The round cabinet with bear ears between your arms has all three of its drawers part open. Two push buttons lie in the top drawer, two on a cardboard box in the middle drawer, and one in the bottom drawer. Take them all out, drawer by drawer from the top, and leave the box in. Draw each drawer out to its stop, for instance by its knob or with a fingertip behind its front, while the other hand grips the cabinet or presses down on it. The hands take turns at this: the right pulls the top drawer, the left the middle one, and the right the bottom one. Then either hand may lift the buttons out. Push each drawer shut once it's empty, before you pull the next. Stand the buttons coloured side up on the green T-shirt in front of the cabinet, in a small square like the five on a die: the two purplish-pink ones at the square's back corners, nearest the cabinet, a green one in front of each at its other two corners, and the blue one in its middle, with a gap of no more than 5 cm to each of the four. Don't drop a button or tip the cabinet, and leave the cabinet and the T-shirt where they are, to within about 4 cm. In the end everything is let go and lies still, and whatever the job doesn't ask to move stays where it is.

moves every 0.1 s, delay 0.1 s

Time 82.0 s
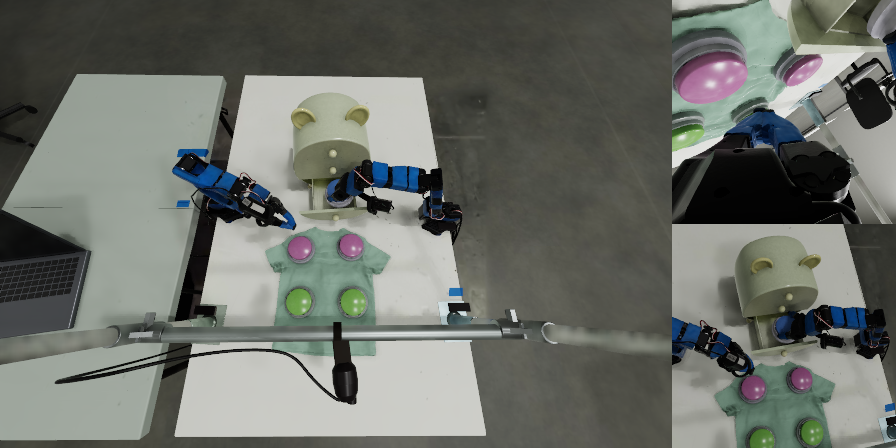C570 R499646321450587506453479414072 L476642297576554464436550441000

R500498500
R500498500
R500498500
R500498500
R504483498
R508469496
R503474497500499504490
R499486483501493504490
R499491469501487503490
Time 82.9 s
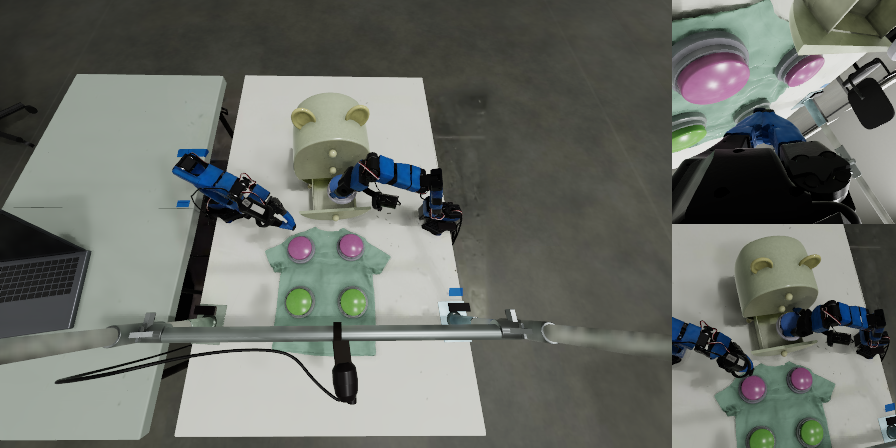C570 R501639320450586505455479413072 L476642297576555464436550442000

R499491471501489504490
R498491472501489505490
R497494467501486505490
R498496470501488504490
R497497470500488505490
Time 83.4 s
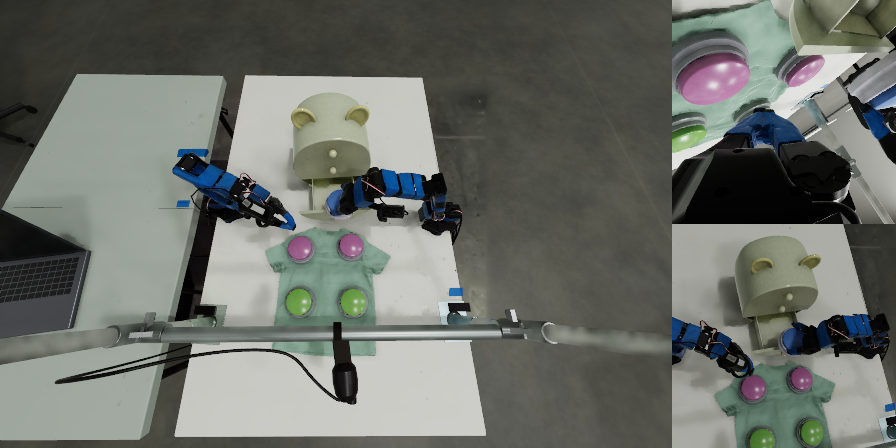C570 R500637304447584494477479405072 L476642297576555464436550442000

R495498466500487506490
R496498469500488505490
R496500469500488506490
R496498466499487509490
R498500470499489507490
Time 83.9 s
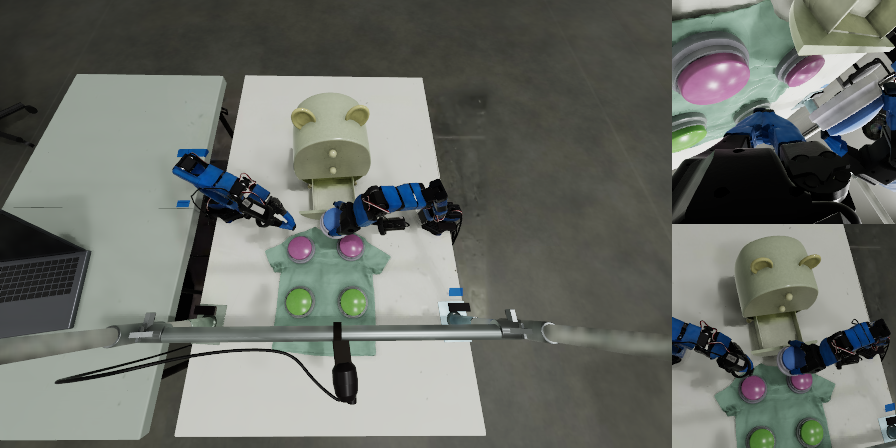C570 R498636289440578483499478402072 L476642297576555464436550442000

R498503470499489506490
R496503466499488509490
R498504470499489507490
R499504470498490507490
R496504466497489509490
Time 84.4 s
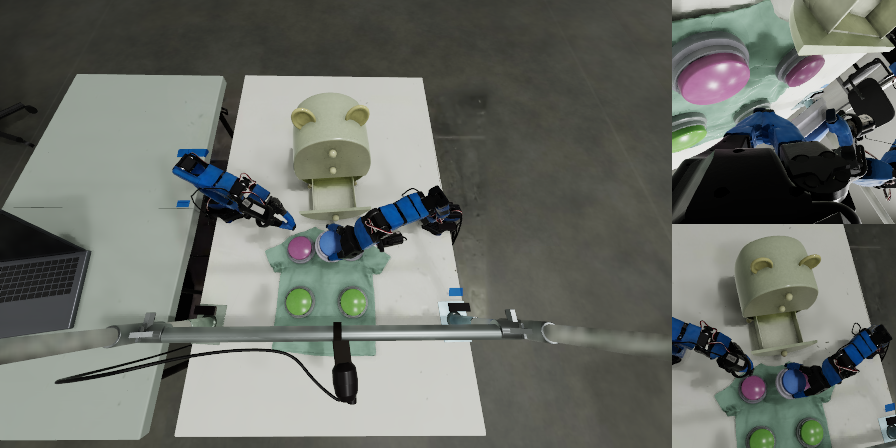C570 R496639275436571471518478404072 L476642297576555464436550442000

R498504467498490508490
R498508474499492505490 L510510503501497499500
R496511478499494505490 L520521507501494499500
R496516478499494504490 L523529510502493501500
R498522486501496500490 L516523523500489499500
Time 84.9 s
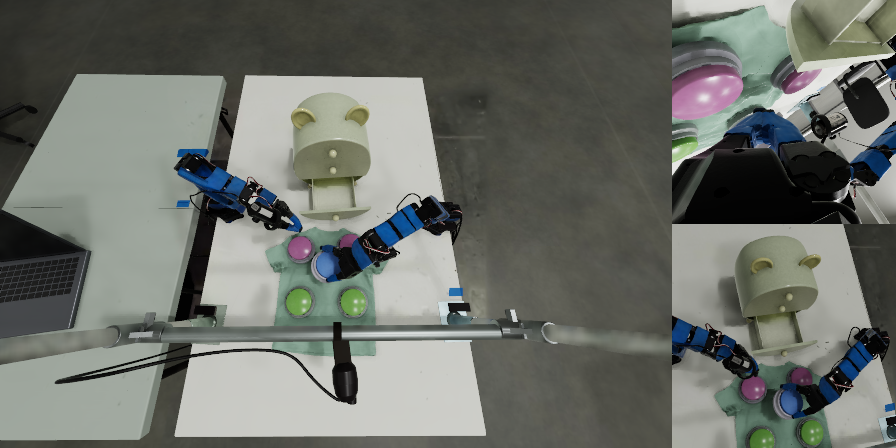C570 R495647262437568462533480408072 L481650298578554468439552440000

R498526493502498497490 L509517533498485498500
R498516497 L505508524498489498500
R499510497500500500490 L499506525498488500500
R498509498500500501490 L496507537497483500500
R499508498 L496508530497486501500
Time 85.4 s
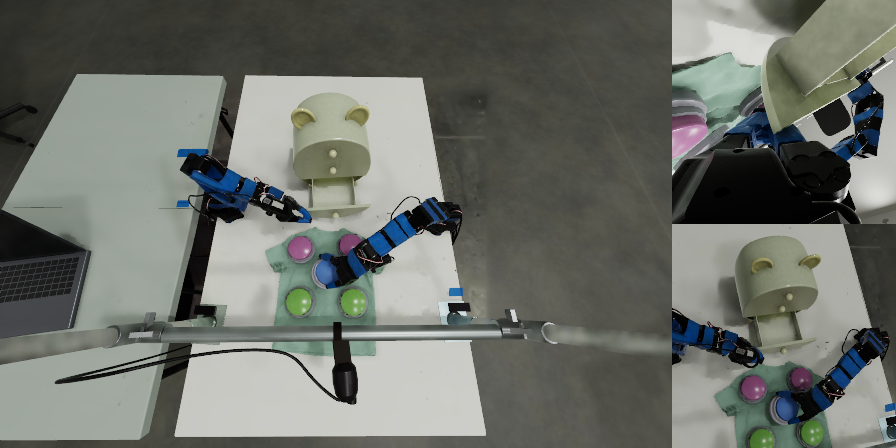C570 R494657261440571463533481408072 L485651310587545482457554428000

R500511498500500499490 L495508529497486501500
R499512498500500499490 L494509536496483500500
R499509498500500500517 L493511543496479500500
R501507499500500499517 L492512541496480501500
R502507500501500499515 L493512526497487503500
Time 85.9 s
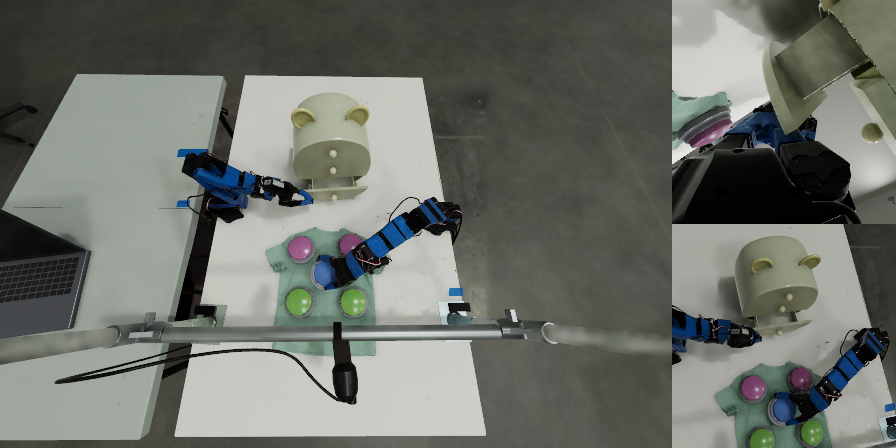C570 R494659260440571463533481408084 L485651326593537503482552417000

R503491497500499500500 L493511519498490504500
R506484496500498500500 L493509518498491504500
R505483496 L496503515499493501500
R505486498 L498500512499494500500
R507491500 L498500510499495500500
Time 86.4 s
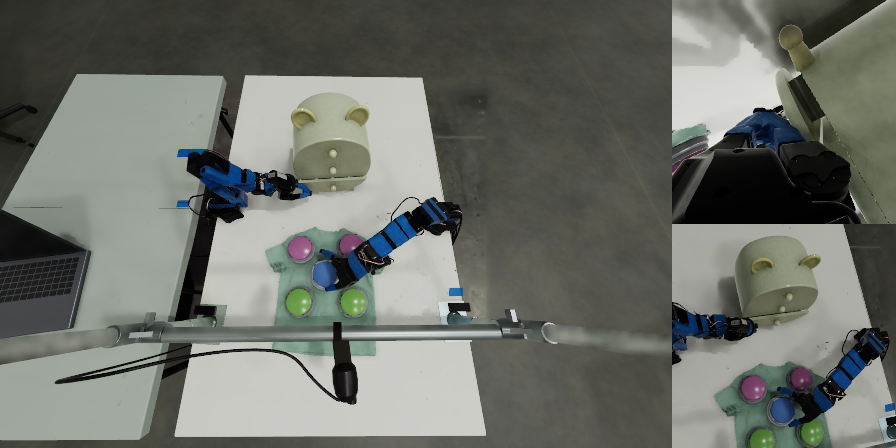C570 R495654259438569461535480409088 L483655332590543511487550414000

R506490500 L499500510499495500500
R506492499501499499500 L499499509499496499500
R505494500 L499499508499496499500
R505494500 L499499508499496500500
R505495500 L499499508499496500500
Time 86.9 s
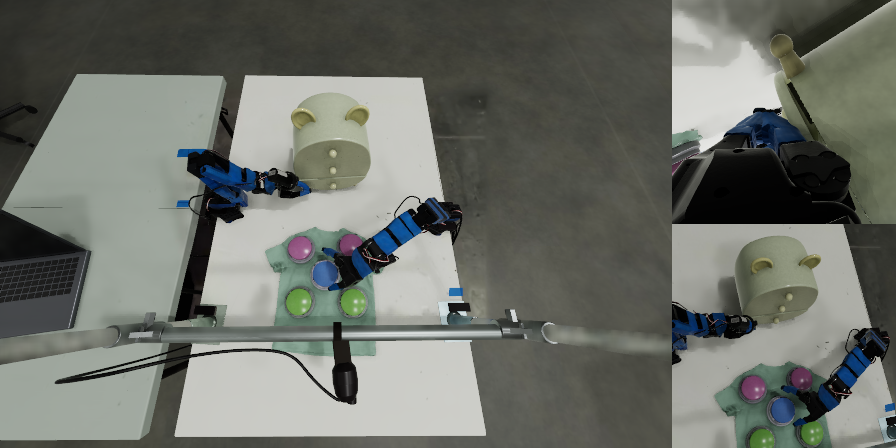C570 R496649259439569461536480409088 L482656334589543514490550414000

R504495499501499498500 L500498508499496499500
R504497499 L500499507499496499500
R502497499 L499499506499497499500
R502501500 L499499505
R501502499 L500499504
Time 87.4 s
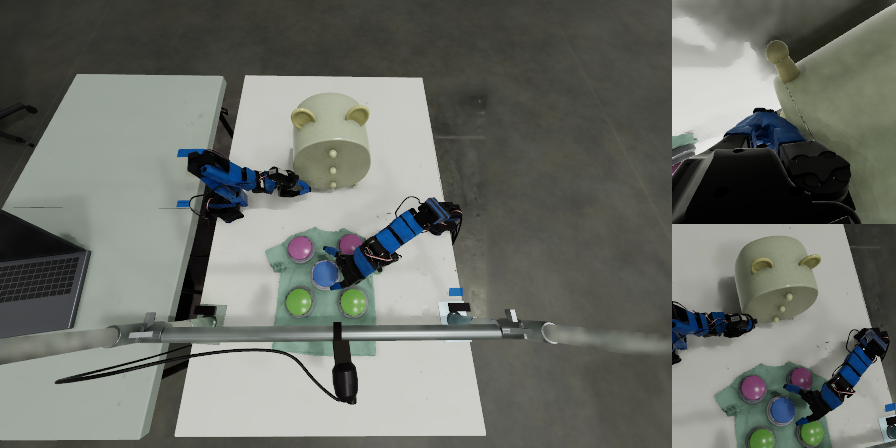C570 R497647259440570461536480409088 L482656335589544516491549413000

L500498505
R501501499 L500498505
R502502500 L500498504
R502502499 L500498504
R501502499 L500498505
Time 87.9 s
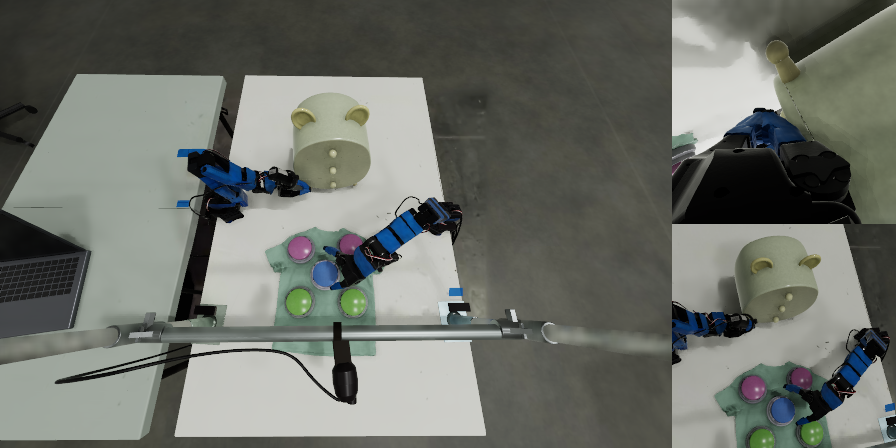C570 R497647259440570461536480409088 L482656335589544516491549413000

L500498505
L500498504
L500498504
L500498505
L500498505
L501498504
L500498504
L500498505
R509494511500501500500 L499495493500503499514
R518489522499503501500 L498491481500508499505
R518485524498503502500 L498490479500509499500
R520484528498504502500 L495484480499508499508
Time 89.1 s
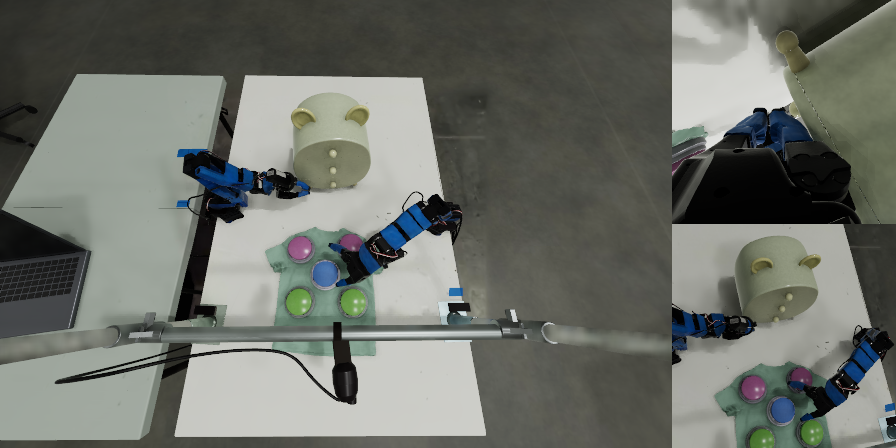C570 R502646262441572462536481409088 L481654331589544510486549414005

R521484528499504502500 L490478480497508502513
R515486524499504502500 L492477482497507500510
R515486524498505503500 L491474485497505500520
R516487526498505502500 L490474488496504502518
R515487524499505502500 L493471490497503498512
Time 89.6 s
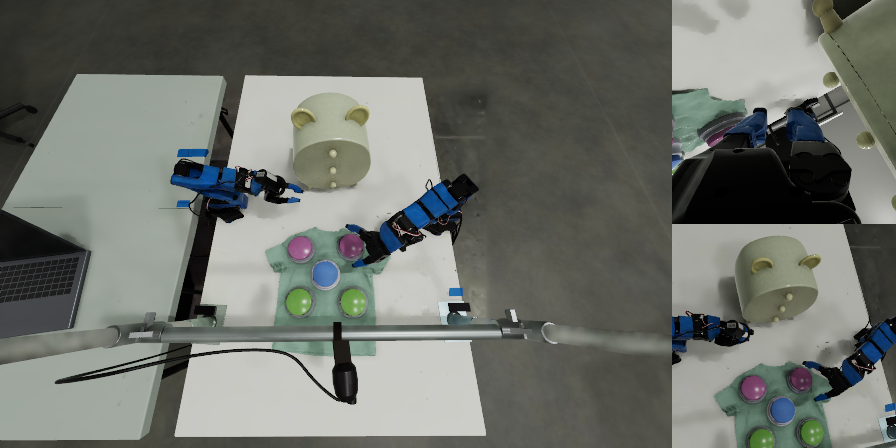C570 R513639275437569464531480407088 L475646322584553497469543415030

R508493515499503501500 L496482494498502498500
R507495513499503501500 L496485495498502499519
R508496513500503500500 L495486495498502500519
R508495513500503500500 L496484495498502499513
R507497512500503500500 L496487495
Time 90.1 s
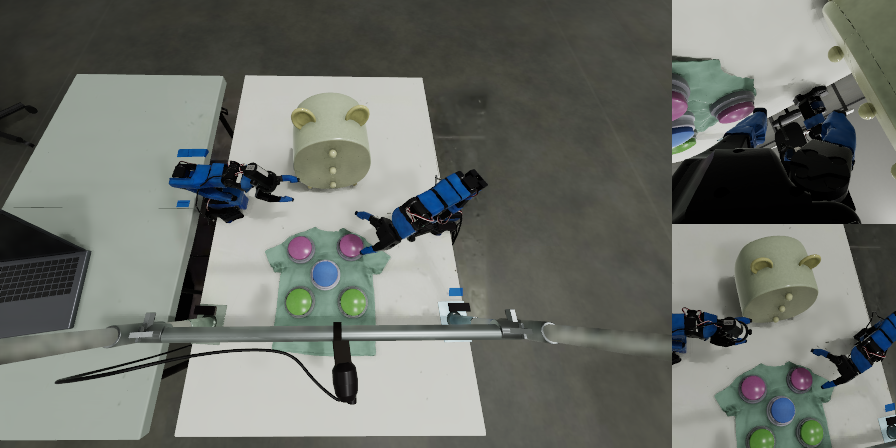C570 R517635280434566466528479406088 L472640319582556492464540416049

R506498510 L497488496498501499500
R505499509500503500500 L497489497
R505499508 L497490498498501498500
R505499509 L498490497
R505498509500502500500 L498490497498501499500
